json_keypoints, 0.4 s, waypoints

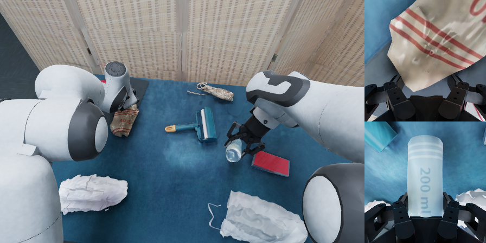R 451 -175 136, -39 46 -80, -50 -84 -24, 51. L 692 341 17, 22 22 -95, -69 72 1, 70. Camera 116 -18 853, 52 6 -85, 11 -99 0
{"right": {"points": [497.2, -230.0, 232.2, 468.0, -145.5, 144.7, 433.0, -204.6, 127.9]}, "left": {"points": [666.2, 314.3, 131.2, 661.3, 372.9, 17.4, 723.6, 308.1, 16.8]}}

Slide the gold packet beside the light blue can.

{"right": {"points": [483.7, -210.0, 222.1, 440.6, -126.9, 145.4, 420.9, -149.7, 138.0]}, "left": {"points": [611.1, 294.1, 142.1, 593.2, 341.7, 24.4, 660.2, 281.5, 24.4]}}
